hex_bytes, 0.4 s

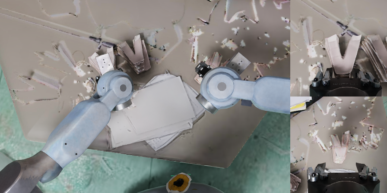R 204 1032 337, 10 92 37, 75 17 -64, 76. L -127 1173 395, -16 89 42, 94 0 35, 47. Camera 1208, 0 97 26, 100 0 0

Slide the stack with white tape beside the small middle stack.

7FA8028378008008004567F18067FB7F97FD80A4EB
